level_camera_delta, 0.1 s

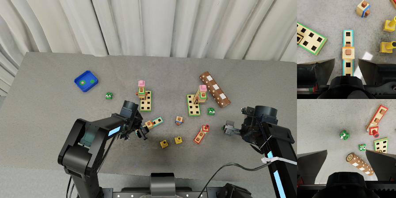R 361 743 195, 8 96 28, -95 -1 31, 79. L -40 862 276, 41 88 24, 48 1 -88, 52. Camera 936, -2 90 43, 100 2 0

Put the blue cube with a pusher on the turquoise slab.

R500500500500500500499 L489492493495507519502
